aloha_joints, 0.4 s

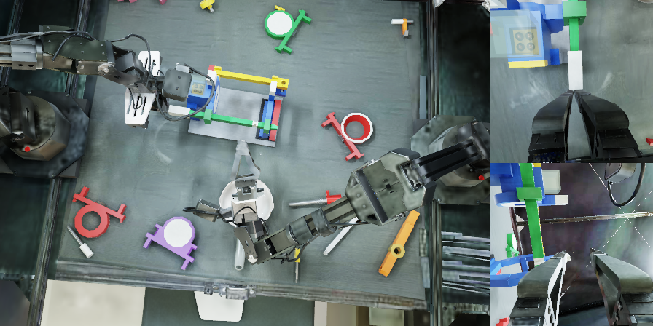R joints 28 49 -8 -92 111 36, -33 10 161, 93 24 26, -27 0 96, 28. L joints 14 -18 44 -10 45 24, 52 178 119, -5 -33 -94, -100 9 2, 0. Camera -272 -11 1031, 23 1 -97, 7 -100 0
[0.244, -0.311, 0.767, -0.168, 0.785, 0.425, 0.00, 0.489, 0.864, -0.143, -1.610, 1.937, 0.630, 0.44]

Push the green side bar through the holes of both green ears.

[0.215, -0.264, 0.715, -0.161, 0.776, 0.410, 0.00, 0.489, 0.864, -0.143, -1.610, 1.937, 0.630, 0.44]
